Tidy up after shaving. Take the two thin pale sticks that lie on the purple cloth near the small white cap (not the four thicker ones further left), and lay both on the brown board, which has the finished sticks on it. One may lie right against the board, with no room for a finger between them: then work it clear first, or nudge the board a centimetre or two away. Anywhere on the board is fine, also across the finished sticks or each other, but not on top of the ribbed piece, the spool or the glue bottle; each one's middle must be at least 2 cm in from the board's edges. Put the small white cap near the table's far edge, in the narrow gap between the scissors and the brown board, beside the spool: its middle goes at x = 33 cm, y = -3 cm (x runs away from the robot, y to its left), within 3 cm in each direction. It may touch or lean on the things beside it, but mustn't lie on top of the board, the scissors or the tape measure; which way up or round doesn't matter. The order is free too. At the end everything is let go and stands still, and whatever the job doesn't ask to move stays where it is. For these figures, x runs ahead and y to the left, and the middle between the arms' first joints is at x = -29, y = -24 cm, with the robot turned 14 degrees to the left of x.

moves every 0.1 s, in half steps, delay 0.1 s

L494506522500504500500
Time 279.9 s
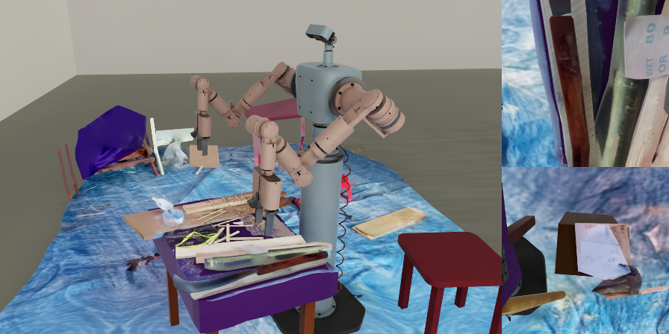C520 R437673789495600498466500594082e476640823 L507674591495600499468500595082e542642629

L491516545500506500500
L483526582501510502488
L478532605499514503488
L477536618499518503485
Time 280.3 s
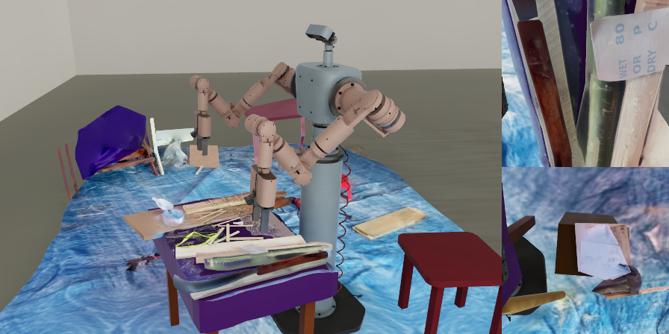C520 R437673789495600498466500594082e476640823 L504676602493600498473500596074e543644636

L475538619501518502489
L477538618501520502486
L478536617499520503489
L477536615498520501486
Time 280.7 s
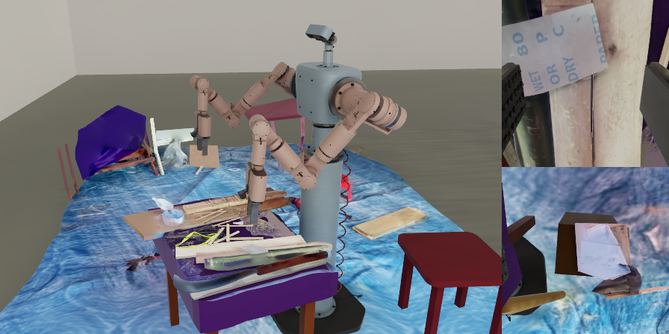C520 R437673789495600498466500594082e476640823 L497682626490599499484500599055e549650643

L476536616498520501490e518518503
L476536616499518503487
L477536615499518503489
L476538614499518503487e498500501
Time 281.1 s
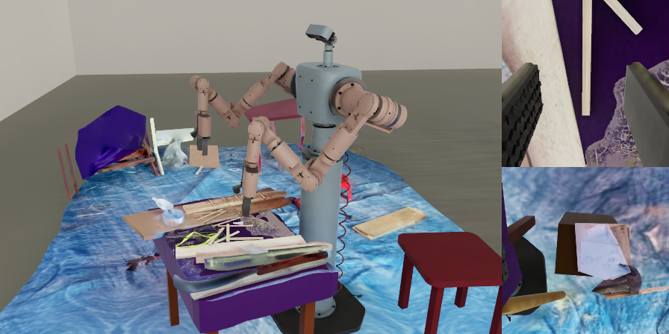C520 R437673789495600498466500594082e476640823 L491688650487599499497500600038e552653645

L475540612499518503490e489494497
L480552596498512501492
L481560583498508501495
L488554558e493496492
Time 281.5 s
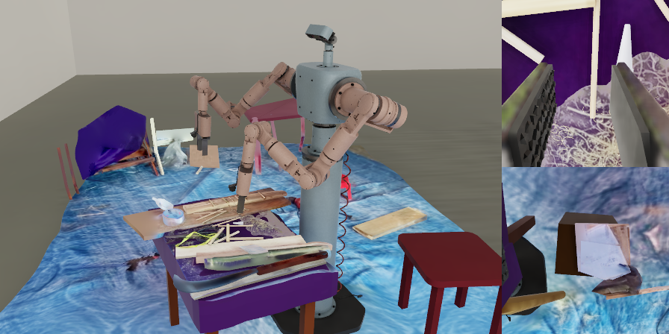C520 R437673789495600498466500594082e476640823 L485697672485599500507501600025e550652646

L494546538e492496486
L497534515
L501524502
L502512499e497500483
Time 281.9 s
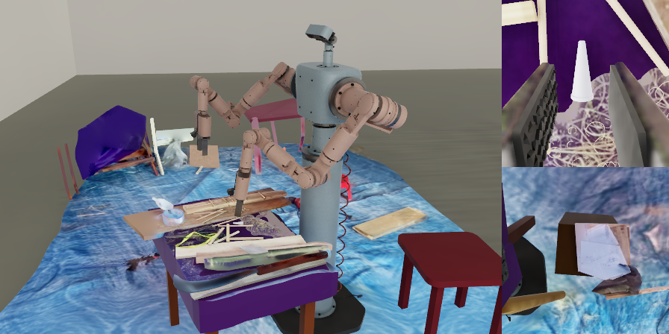C520 R437673789495600498466500594082e476640823 L484704680485599500509501600024e549651645

L502506499e495498484
L501504497
L503504498
L503504501
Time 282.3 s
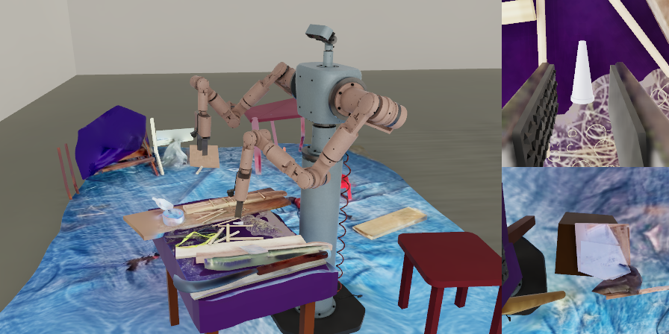C520 R437673789495600498466500594082e476640823 L484705680485599500509501600024e549651643

L502504499
hold
L504514500
L507526500500502500500
L507532500
L503532501e502504483
L502530499e501502481
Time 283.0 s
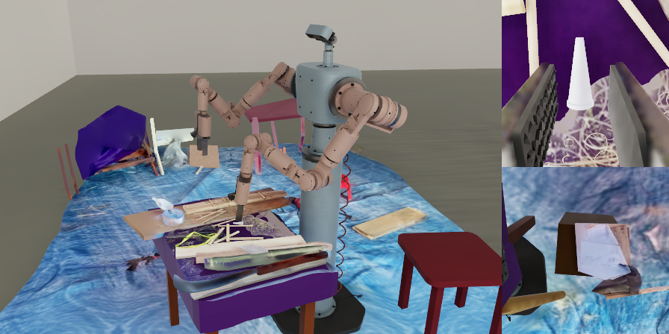C520 R437673789495600498466500594082e476640823 L485710680485599501509501600024e550652642

L501530497
L501518497
L500506500
hold
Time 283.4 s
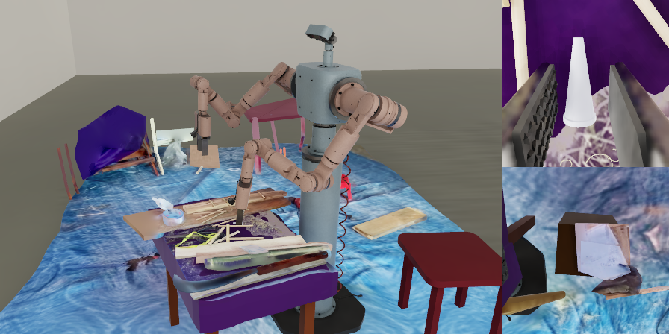C520 R437673789495600498466500594082e476640823 L485715680485599501509501600024e551653640

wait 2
L500502500
L502504499
L501504497
L500506500
hold
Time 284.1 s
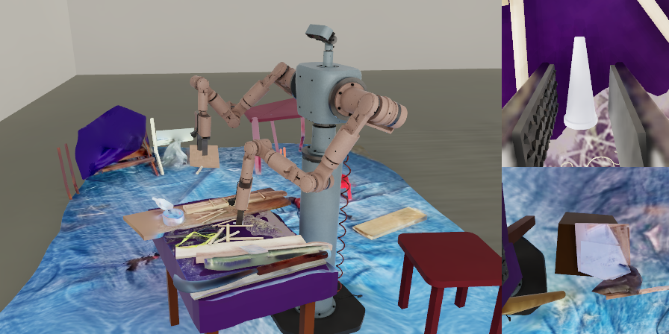C520 R437673789495600498466500594082e476640823 L485715680485599501509501600024e551653640

L500500500
hold
L500498500
L502496499
hold
L500500500500500500476
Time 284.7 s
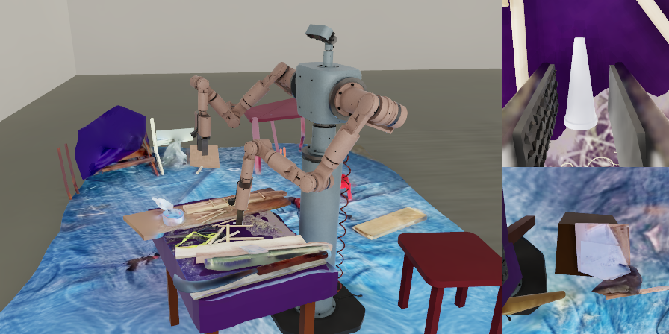C520 R437673789495600498466500594082e476640823 L485715680485599501509501600024e551653640

L500502500500500500476
L500500500500500500491
L500500500500500500491
L500502500500500500491
L500488500
L500476500
